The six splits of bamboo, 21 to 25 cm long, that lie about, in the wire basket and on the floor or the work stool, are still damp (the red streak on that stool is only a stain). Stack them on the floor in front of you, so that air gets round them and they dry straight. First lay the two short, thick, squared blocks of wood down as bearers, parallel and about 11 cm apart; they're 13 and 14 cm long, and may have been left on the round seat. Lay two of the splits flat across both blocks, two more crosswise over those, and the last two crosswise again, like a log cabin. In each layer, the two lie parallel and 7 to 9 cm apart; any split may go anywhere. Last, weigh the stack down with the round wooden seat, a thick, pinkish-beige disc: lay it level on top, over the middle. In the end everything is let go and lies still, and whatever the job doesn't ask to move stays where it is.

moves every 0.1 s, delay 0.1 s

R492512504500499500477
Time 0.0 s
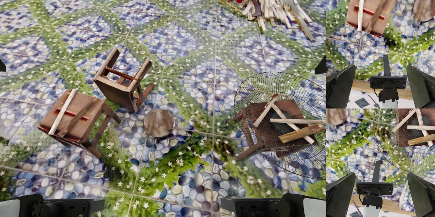C561 R589558303497590544600503502087 L411556303499589546600500503087

R485525507500499500477
R485523506500499500485
R483521509504500499500
R483519513507501499500
R479526513506501499500
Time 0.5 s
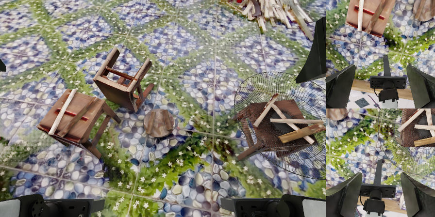C561 R583568305494592540600504505065 L411556303499589546600500503087

R485517512505502499500
R486518514506502499500
R484520515506502499500
R480529514505501499500
R483520513505501499500
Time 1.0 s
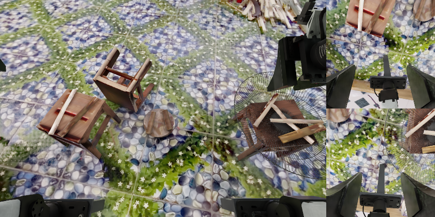C561 R576581308494591540600503507065 L411556303499589546600500503087

R484520515506502499500
R483522517506502499500
R479531516504501499500
R484525514504502499500
R483526516504502500500
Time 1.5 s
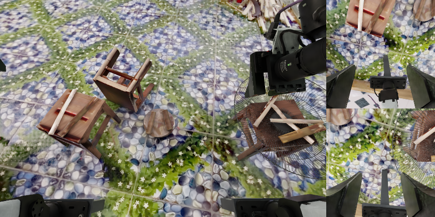C561 R568592311494591542600503509065 L411556303499589546600500503087

R482529518504502500500
R478534518503501500500
R483529515
R483528515503502499500
R481528517504502499500
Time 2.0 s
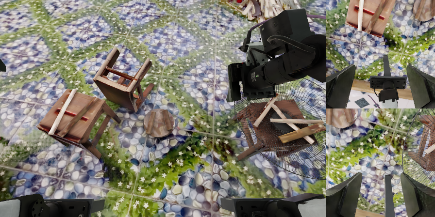C561 R561604315493590542599503511065 L411556303499589546600500503087

R477534517503501499500
R482529513
R483529514503501500500
R482529515504501500500
R478535516503501499500
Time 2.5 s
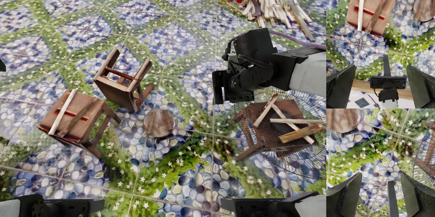C561 R553616319492590543599503512065 L411556303499589546600500503087

R482530512
R482529513503501499500
R481529515503501500500
R478535515503501500500
R482530512
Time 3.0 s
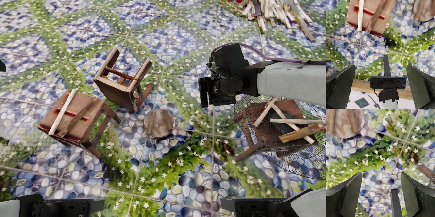C561 R545629323492590543599502514065 L411556303499589546600500503087

R481528513503501500500
R480528516504501500500
R476533518504500500500
R479526516503501500500
R477522521505501500500
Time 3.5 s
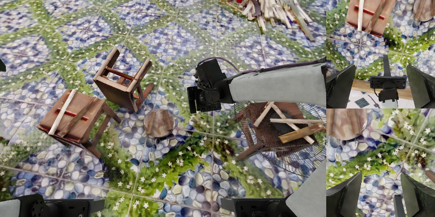C561 R539644324492591541599501516065 L411556303499589546600500503087

R475521524506501501500
R473528525506501501500
R478524518504501500500
R479525517504501500500
R477525520504501500500
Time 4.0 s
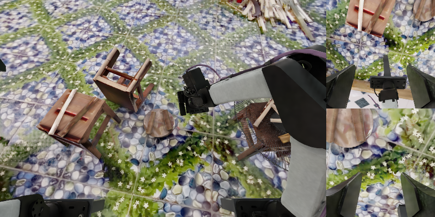C561 R531656329491590542598501517065 L411556303499589546600500503087

R473531522505500500500
R478526516503500500500
R479527514503500500500
R478528516503501500500
R474533520504501500500
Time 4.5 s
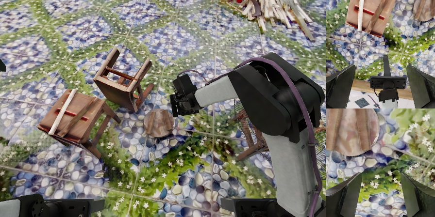C561 R524668333490590543598501519065 L411556303499589546600500503087

R479528514
R480529511502500499500
R480530512
R477536516
R482531510502500499500
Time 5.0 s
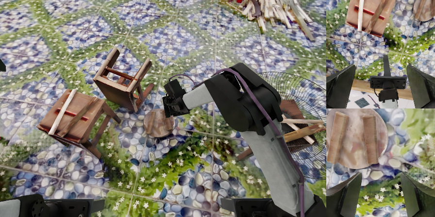C561 R515680339489589544598501521065 L411556303499589546600500503087

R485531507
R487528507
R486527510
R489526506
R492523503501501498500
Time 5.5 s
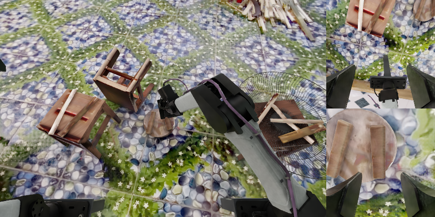C561 R509691342488588545598502522065 L411556303499589546600500503087

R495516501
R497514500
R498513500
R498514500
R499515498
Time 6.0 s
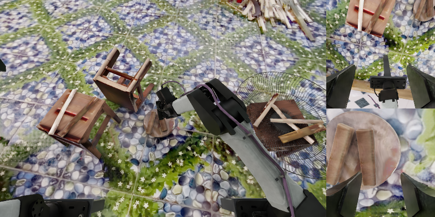C561 R508696343488588546597502522065 L411556303499589546600500503087

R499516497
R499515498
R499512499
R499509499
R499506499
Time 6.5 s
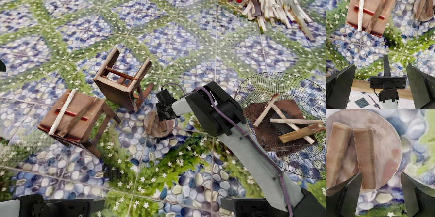C561 R508700343489588545597501522065 L411556303499589546600500503087

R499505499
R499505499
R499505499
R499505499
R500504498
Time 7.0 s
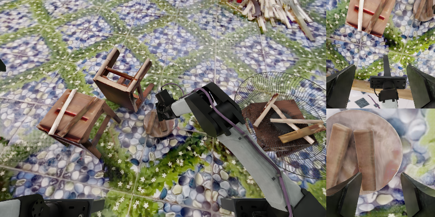C561 R507701343489588546598501522065 L411556303499589546600500503087

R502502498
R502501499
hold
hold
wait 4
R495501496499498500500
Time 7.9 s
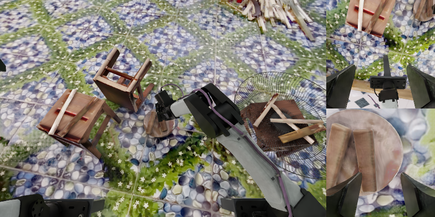C561 R507701343490588547598500521065 L411556303499589546600500503087

R488501493500497500500
R483503490500496500500
R479506487500495500500
R484510490499497500500
R491513493
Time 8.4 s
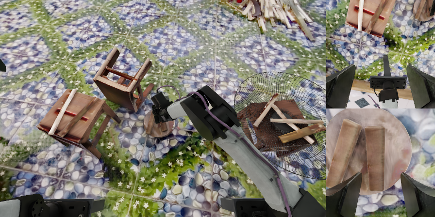C561 R502702340488588546597500525065 L411556303499589546600500503087

R498515497
R501516498
R501515498
R501510499
R500507500
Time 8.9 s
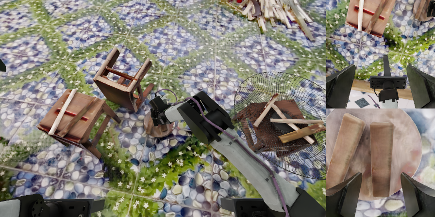C561 R501708339488588545597500526065 L411556303499589546600500503087

R499505501
R498506501
R500507500
R500508499
R500508499
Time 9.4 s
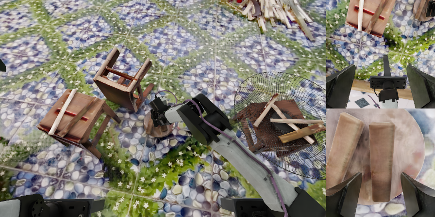C561 R500711339488588545597500525065 L411556303499589546600500503087

R500504500
hold
hold
hold
R499500500501500500460 L507513503499501500476
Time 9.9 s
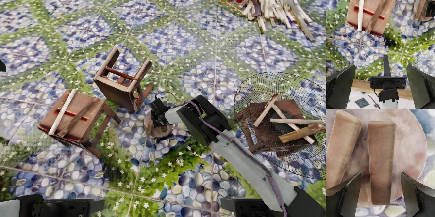C561 R501713339488588545597500525065 L411556303499589546600500503087

R500500500501500500460 L513526507499501500477
R500500500500500500472 L512523506499501500485
R497495502500499500469 L514520508
R496491505500499500469 L514518511505499502500
R494486507500499501469 L518528511504499502500
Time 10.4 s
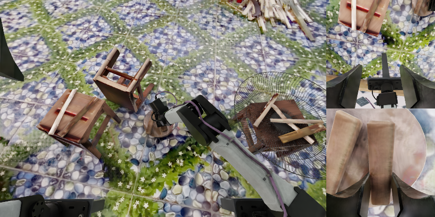C561 R501713339489588545597500525032 L415567305501591541600499500064

R494486507 L513518509504499501500
R494481507 L511518512505498501500
R494475507 L513519513506498501500
R494469507 L518528512504499502500
R493469507 L514520510504498501500
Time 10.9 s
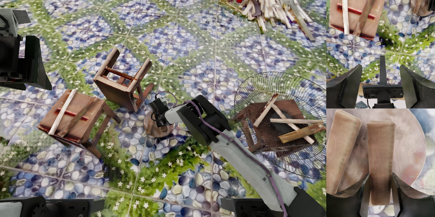C561 R501713338489589544597499525032 L422580307502592539600499497064

R492461505501497501490 L513519513504498501500
R491453503502494502490 L513523515504498501500
R492447498501492502490 L518532514
R488451503503492503490 L514527512
R485458498503488504490 L513529514501498501500
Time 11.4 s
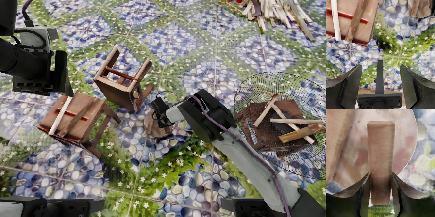C561 R505706334492591540596496527032 L429591310502592540600500495064

R487466489502485504490 L514531516
R491471479500482503490 L518538515500499501500
R488473488501484504490 L514531512
R485473491503483506490 L514530513
R483472492504483507490 L515531514501499501500
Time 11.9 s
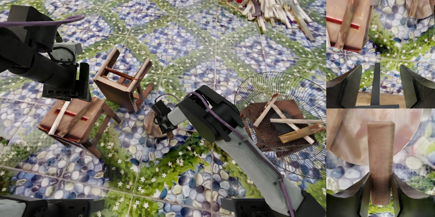C561 R508702324490593534591495540032 L435603314502592538600500494064

R486473485503481507490 L519538514
R483475492503484507490 L515532511
R483477491504483507490 L514531511500499501500
R484479490504483508490 L515531513
R487480483503481507490 L518538514500499501500
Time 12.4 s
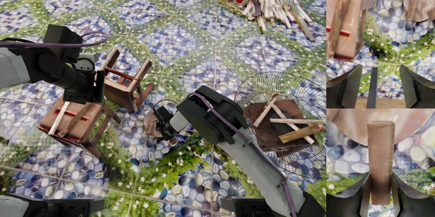C561 R510701314486594530584496555032 L441615318503593538600500492064

R484480490503484508490 L514533508
R483481490504483508490 L514533509
R483480489504482509490 L515532511500499501500
R485481483503481509490 L519539512
R483482489503484509490 L515533508
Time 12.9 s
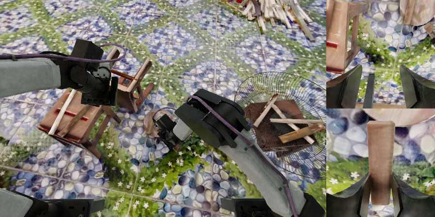C561 R513701303481595524573497568032 L448628321503593536600500491064

R483483488504483509490 L515530511500499501500
R484483487504482510490 L516530514
R486484481503481510490 L519537515501500501500
R484484487503484509490 L517528514
R482484487504484510490 L518524518
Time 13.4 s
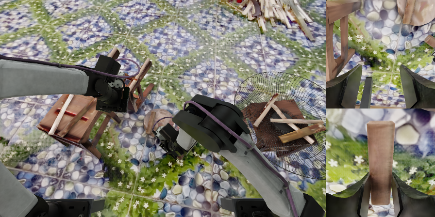C561 R515702292477596518560499580032 L454644322503595531599501489064

R482484486504483511490 L520524522503499500500
R485486480503481511490 L523531524
R484486486503484510490 L518527516
R483488486503483511490 L517528513501500501500
R484490484504483511490 L518529515
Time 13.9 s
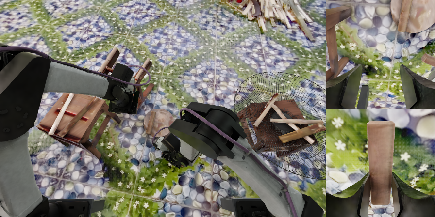C561 R517702283472595514546501589032 L461655326504595531599500487064

R488493476503481511490 L522535519501500500500
R488494480502484510490 L517529513
R490499479501484510490 L516530511
R493504477501483509490 L518531513500500501500
R498509469501481508490 L522537516
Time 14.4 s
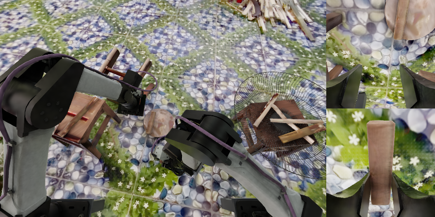C561 R515702276464593511531500595032 L467667331504595530599500486064

R499506472500484507490 L518531510
R497509477500484508490 L515532507499500501500
R493512483501483510490 L515533509
R493517482502481511490 L518539513499500501500
R493513483501484509490 L514533506
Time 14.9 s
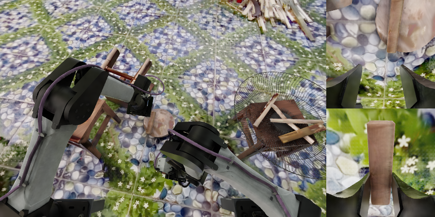C561 R519709266461592505515501599032 L474680336506595531599499484064

R486508491501487510490 L512532502
R480504500501490510490 L509530500497500502500
R480504503501492510490 L509530502
R486504500501493508490 L506529498497500502500
R492503497500494506490 L504526494496500502500
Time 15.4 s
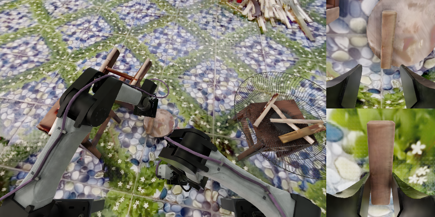C561 R518715264457590502504500600032 L479691340507595531598499482064

R492500497499495506490 L503519493496500502500
R492497497499495506490 L502516493496500502500
R489495499499496506490 L501515493496499502500
R490495499499496506490 L500516492496499502500
R491495499499496505490 L499518490496499502500
